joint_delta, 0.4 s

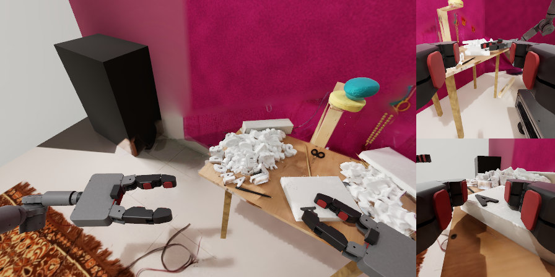R joints 87 -65 94 41 -45 76 -135, 514 -392 53, 73 68 -5, 68 -73 0, 83. L joints -118 -64 147 -29 29 -90 -44, 512 123 129, 1 -100 -1, -100 -1 -4, 106. Torso joints 434. Base. Camera 133 -2 718, 76 -1 -65, -1 -100 0

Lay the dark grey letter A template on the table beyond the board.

R507497498487500505493487 B500500500
